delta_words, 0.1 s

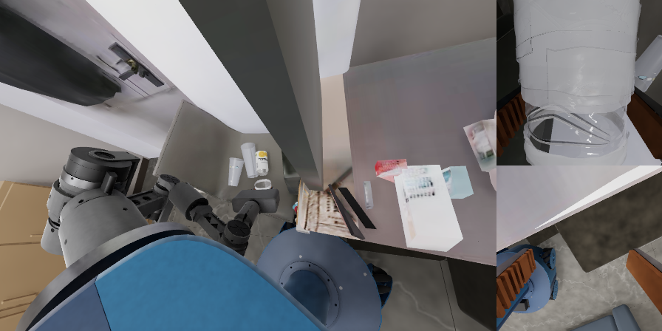R 527 337 -163, 7 99 10, 82 0 -57, 68. L -224 603 130, -11 87 48, -99 -14 3, 62. Base. Head 42 79. Camera 790, -41 85 34, 90 43 0

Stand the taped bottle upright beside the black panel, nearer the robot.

R right 0 L left 2 down 8 away 9 tipaway 3 ccw 2 close 4 E500500
